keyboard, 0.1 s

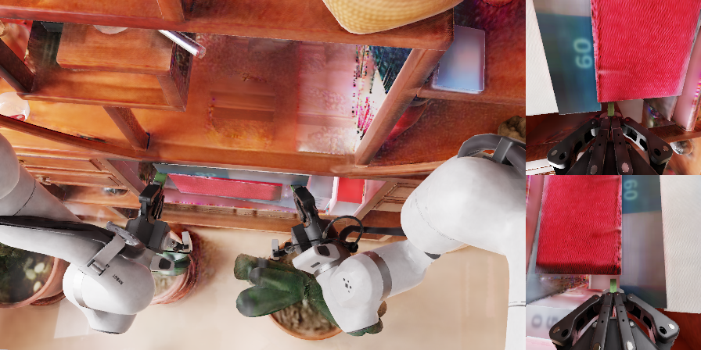R 69 1114 294, -37 14 92, -3 -99 13, 0. L -230 1121 304, 23 13 96, 0 99 -13, 0. Camera 1291, 0 96 27, 100 0 0

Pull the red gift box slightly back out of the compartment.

-
